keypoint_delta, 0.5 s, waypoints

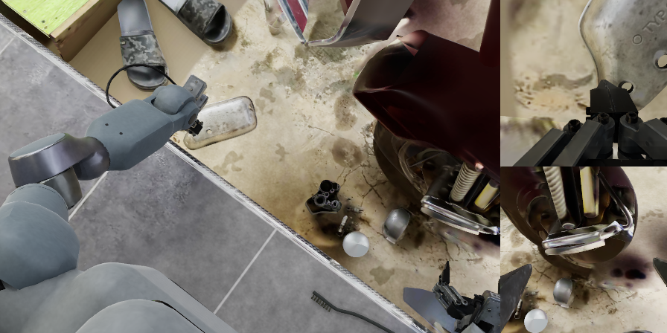R 425 1110 14, 27 59 76, 94 0 -33, 101. L -160 1451 389, 0 99 13, 85 7 -53, 0. Camera 1499, 0 98 19, 100 0 0

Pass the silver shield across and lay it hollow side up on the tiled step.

L501475501556499459501498545
